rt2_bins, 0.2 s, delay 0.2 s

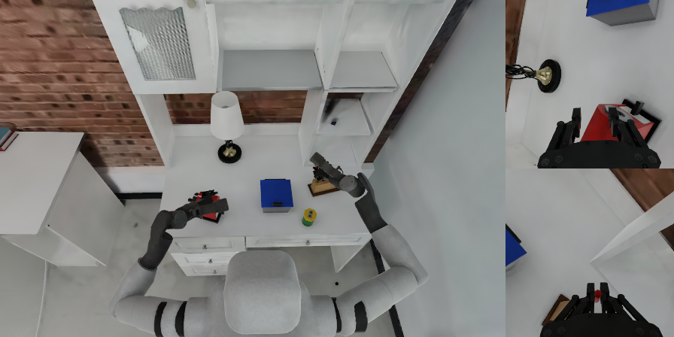R 609 -281 178, 76 29 -58, 61 -63 48, 7. L 460 155 181, 65 -45 -61, -74 -19 -64, 34. Camera -96 25 1195, 57 -2 -82, -2 -100 1

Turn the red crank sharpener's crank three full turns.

0 127 133 127 119 125 137 255 127 143 127 136 122 126 128
